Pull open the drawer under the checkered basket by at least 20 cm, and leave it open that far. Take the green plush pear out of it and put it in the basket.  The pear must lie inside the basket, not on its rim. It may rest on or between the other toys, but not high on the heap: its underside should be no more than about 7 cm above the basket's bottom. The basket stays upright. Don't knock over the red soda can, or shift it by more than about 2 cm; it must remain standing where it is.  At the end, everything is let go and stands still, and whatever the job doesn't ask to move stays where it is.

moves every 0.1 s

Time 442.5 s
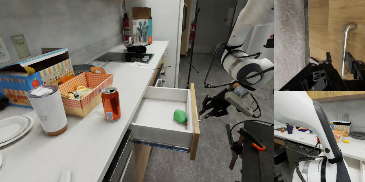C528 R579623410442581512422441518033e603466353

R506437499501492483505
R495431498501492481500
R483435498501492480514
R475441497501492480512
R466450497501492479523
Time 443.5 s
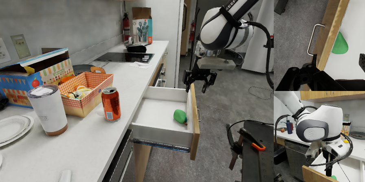C528 R561589410493600500400492494079e620454332

R460471510499495482513
R478488510499498489506
R492501508498499494500
R499504505498500497500
R498502503
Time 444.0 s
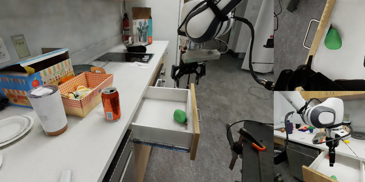C528 R554584411504600500401504490089e615455333

R498499503
R497498502
R497499501
R497500499
R498501498
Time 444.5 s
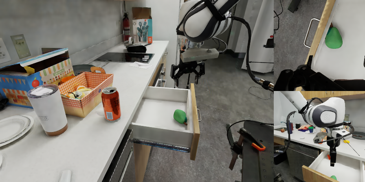C528 R554584412506600499401505490089e614455334

R499501498
hold
hold
hold
R498511500498492499500
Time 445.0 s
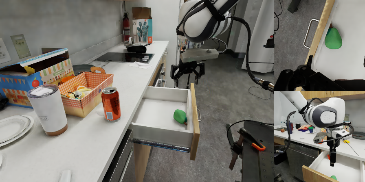C528 R554584412505600499401505490089e613456334

R497522502497484497500
R497532504495478496500
R496537506495475495500
R495539509495474495500
R494539510495474495500
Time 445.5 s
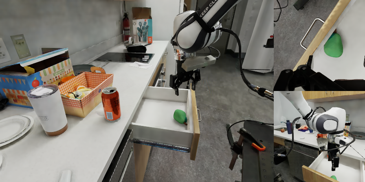C528 R554595412512599494407509463089e605459339

R493539511495474496500
R493538511495474496500
R494538512495473496500
R494538512496473496500
R494541512496474496500
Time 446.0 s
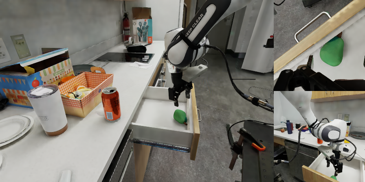C528 R552609413520598491425509435089e594467347

R495543513497474496500
R497532513499481497500
R498530513501486498500
R499526513502490499500
R500524512503491500500
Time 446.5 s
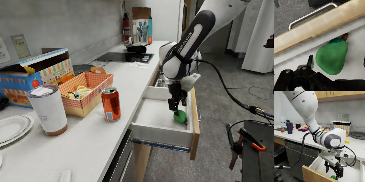C528 R552622413525596490438508422089e587475352

R500517512503493500500
R500515511503495500500
R499513510504496501500
R499512510504497501500
R499512509504497501500
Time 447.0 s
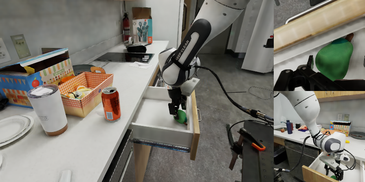C528 R552627413526596490440508421089e585478354

R499511509503497501500
R499510509503497501500
R499510509503497502500
R499509509504497502500
R498506509504497502500
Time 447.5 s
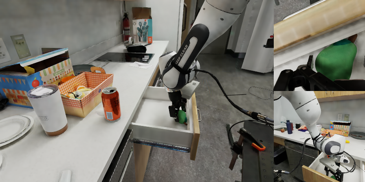C528 R553631414526596490440508420089e583480356

R498503508503497501500
R498501508503497501500
R497500508503497501500
R498499508503498501500
R498499507503498501500
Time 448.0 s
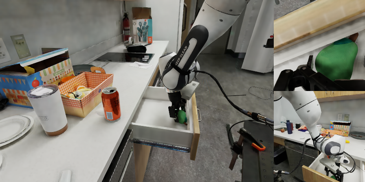C528 R553632414526596491441508420089e583481356

R499499507503498501500
R500500505502498501500
R501500503
R502500501
R502500499
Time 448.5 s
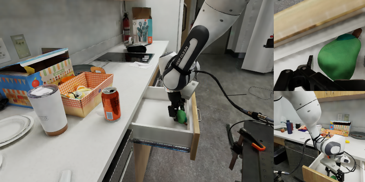C528 R552632416525597493442509419089e583481356

R502500498
R502500498
R502500498
R501499499
hold
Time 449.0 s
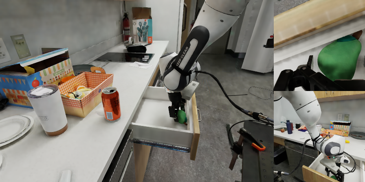C528 R552632416525597493442509419089e583481356

hold
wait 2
R500498500500500500460
R500498500500500500460
R500498500500500500460
R500498500500500500460
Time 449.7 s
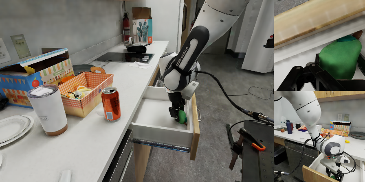C528 R552632416525597493442509419064e583481356

R500498500500500500460
R500499499500500500460
R501499499500500500460
R501500499500500500460
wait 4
R497483501
